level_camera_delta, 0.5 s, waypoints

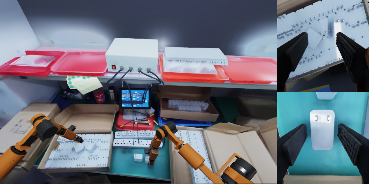R 74 916 338, -10 100 0, 10 1 100, 49. L -370 753 389, 10 97 24, 94 -1 -35, 46. Base. Camera 961, 0 68 73, 100 0 0

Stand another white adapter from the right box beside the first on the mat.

R503439495500500500501 L500500500500500500502 B500500500
